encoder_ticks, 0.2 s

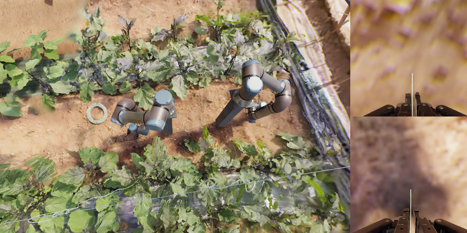R joints -25 37 72 -199 -88 -189, -1 -644 86, 4 -1 -100, -97 26 -4, 9. L joints 166 34 71 -194 -86 141, -70 677 97, -8 0 -100, 90 44 -7, 8. Camera 475 -292 2102, -30 4 -95, 14 99 0
1761,2470,2865,-217,1044,-106,9,3940,2431,2855,-158,1074,3655,8

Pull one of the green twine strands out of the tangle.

1761,2472,2863,-216,1044,-107,9,3941,2433,2852,-157,1074,3656,8
